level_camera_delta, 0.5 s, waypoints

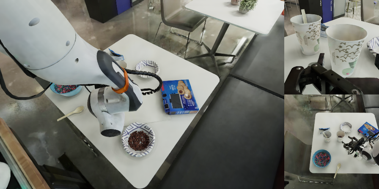R -128 555 497, -5 23 97, 100 1 5, 87. Camera 650, -1 82 57, 100 1 0

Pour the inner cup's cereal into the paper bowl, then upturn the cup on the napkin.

R502520509502502500499
